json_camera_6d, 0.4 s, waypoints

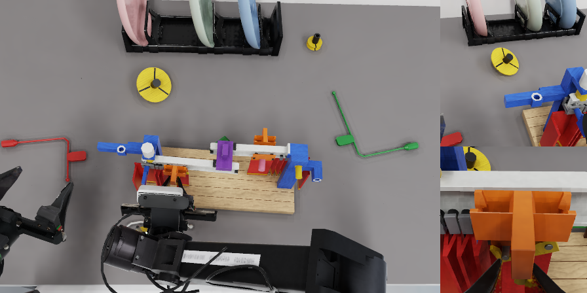R -89 70 777, 2 -65 76, 100 8 4, 15. L -268 53 601, 31 -62 73, 95 26 -18, 85. Camera 853, 4 -42 -91
{"right": {"position": [-0.089, 0.070, 0.777], "rotation": [0.090, -0.752, -0.653, 0.996, 0.082, 0.043], "gripper": 0.015}, "left": {"position": [-0.268, 0.053, 0.601], "rotation": [0.074, -0.745, -0.663, 0.949, 0.257, -0.183], "gripper": 0.085}}

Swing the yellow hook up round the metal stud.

{"right": {"position": [-0.083, 0.068, 0.776], "rotation": [0.077, -0.743, -0.665, 0.996, 0.085, 0.021], "gripper": 0.013}, "left": {"position": [-0.268, 0.053, 0.601], "rotation": [0.074, -0.745, -0.662, 0.949, 0.258, -0.184], "gripper": 0.086}}
